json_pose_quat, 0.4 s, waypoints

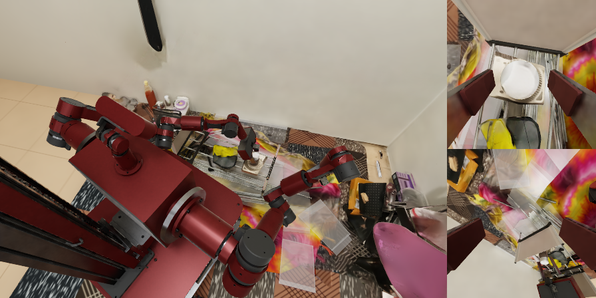R 497 -451 377, 16 4 -99, -88 46 -13, 92. L 543 -141 236, 15 -44 -89, -94 -34 0, 70. Camera -117 -401 1295, 46 33 -82, 58 -82 0
{"right": {"position": [0.497, -0.451, 0.377], "rotation": [0.082, -0.518, 0.851, -0.025], "gripper": 0.092}, "left": {"position": [0.543, -0.141, 0.236], "rotation": [0.138, 0.795, -0.558, 0.194], "gripper": 0.070}}

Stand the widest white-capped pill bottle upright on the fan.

{"right": {"position": [0.498, -0.451, 0.377]}, "left": {"position": [0.543, -0.141, 0.296], "rotation": [0.140, 0.796, -0.556, 0.192]}}
